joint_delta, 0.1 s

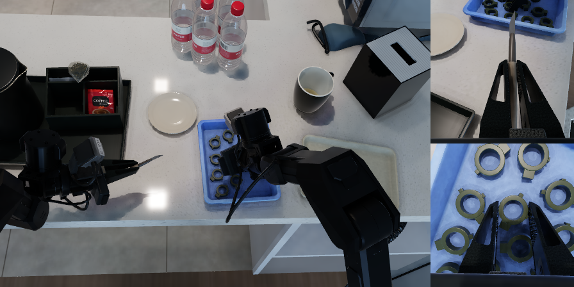R joints 24 129 -75 -1 -2 0, 447 -119 15, 51 24 -83, 42 -91 0, 27. L joints -14 122 -41 -55 -52 24, 379 100 90, 33 -89 -31, -94 -35 0, 9. Camera 11 6 885, 47 -9 -88, -4 -100 8

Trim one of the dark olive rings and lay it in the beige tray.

R483456465565568530473 L500500500500500500491
